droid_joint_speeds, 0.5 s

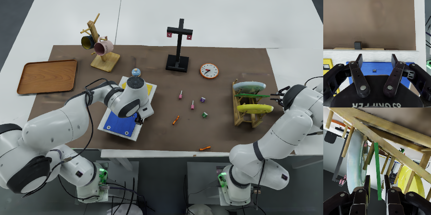R joints -33 34 -26 -102 56 63 6, 423 -642 112, 16 96 -22, -94 8 -35, 23. L joints -40 -22 -15 -146 -7 125 62, 272 111 130, -1 0 -100, -96 26 1, 66. Camera -168 -4 1145, 44 1 -90, 2 -100 0

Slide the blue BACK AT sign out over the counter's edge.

[0.00, 0.00, 0.00, 0.00, 0.00, 0.00, 0.00, 0.75, 0.00, 0.06, -0.01, -0.05, 0.00, 0.11, 0.00, 0.25]
